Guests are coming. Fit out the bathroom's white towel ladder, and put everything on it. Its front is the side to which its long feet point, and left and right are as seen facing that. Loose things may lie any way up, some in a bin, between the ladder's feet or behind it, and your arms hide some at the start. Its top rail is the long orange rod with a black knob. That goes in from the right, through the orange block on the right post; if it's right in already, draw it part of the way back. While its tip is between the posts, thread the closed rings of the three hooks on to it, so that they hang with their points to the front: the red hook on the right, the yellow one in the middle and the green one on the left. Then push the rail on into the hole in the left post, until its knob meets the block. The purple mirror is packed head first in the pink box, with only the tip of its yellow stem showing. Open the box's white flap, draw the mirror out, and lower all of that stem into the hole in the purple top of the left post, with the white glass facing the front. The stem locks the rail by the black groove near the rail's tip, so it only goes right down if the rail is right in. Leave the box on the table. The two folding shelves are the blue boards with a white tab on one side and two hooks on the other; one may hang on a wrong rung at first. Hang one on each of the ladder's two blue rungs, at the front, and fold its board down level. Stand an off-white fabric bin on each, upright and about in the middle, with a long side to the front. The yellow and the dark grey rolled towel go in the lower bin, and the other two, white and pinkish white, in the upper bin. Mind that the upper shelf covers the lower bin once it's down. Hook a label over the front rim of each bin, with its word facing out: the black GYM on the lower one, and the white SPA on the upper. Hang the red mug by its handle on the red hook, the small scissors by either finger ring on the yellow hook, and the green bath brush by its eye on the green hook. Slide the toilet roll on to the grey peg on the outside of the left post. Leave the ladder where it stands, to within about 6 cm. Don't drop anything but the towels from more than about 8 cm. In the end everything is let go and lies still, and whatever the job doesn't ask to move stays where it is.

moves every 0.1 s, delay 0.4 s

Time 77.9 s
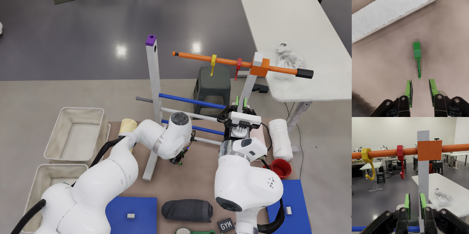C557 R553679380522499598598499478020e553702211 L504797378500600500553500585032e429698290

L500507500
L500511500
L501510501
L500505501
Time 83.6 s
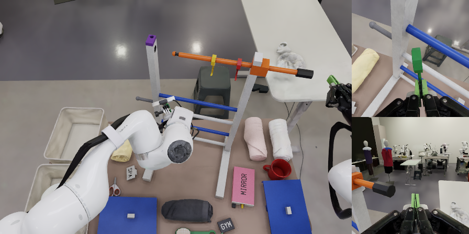C557 R618660385471500596596499529000e654702224 L496729396494563578591471531006e413679265

L500473515512508505495
L499476513510506503495
L498477512509506503495
L500473513512507505495
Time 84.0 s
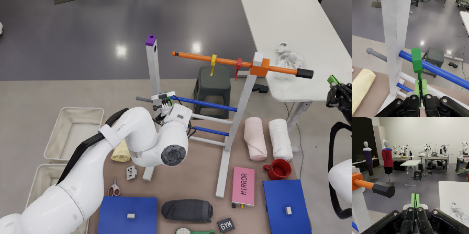C557 R618660385471500596596499529000e654702224 L495719401498550587594472518006e411678264

L499476512510506503495
L498476511509506503495
L499472512511508505495
L498472511510506504495
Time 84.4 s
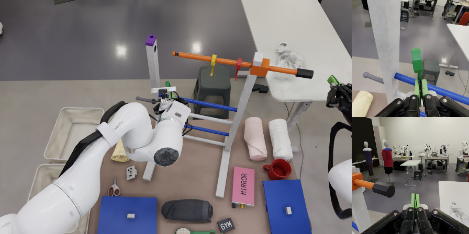C557 R618660385471500596596499529000e654702224 L495710406503539592597476506006e410678264

L497475510509506503495
L499471509510506504495
L496468510511506504495
L496475508508505503495
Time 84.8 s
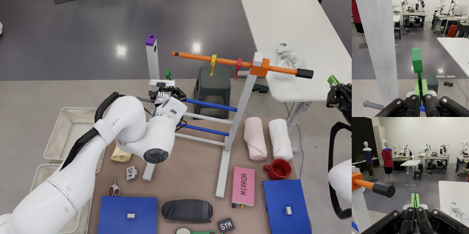C557 R618660385471500596596499529000e654702223 L494696412512522597598484492006e409678265

L499481505506504502495
L499483504504503502495
L499486503503502502495
L499489503503502501495
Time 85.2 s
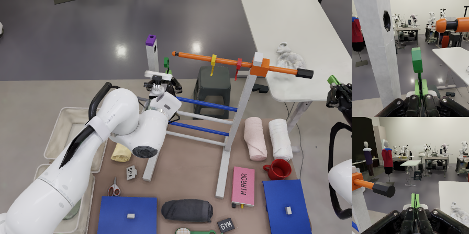C557 R618660385471500596596499529000e654702223 L492685416518510598598492482006e409679267

L499492503503502501495
L500493502
L500493502501501501495
L500492501502501501495
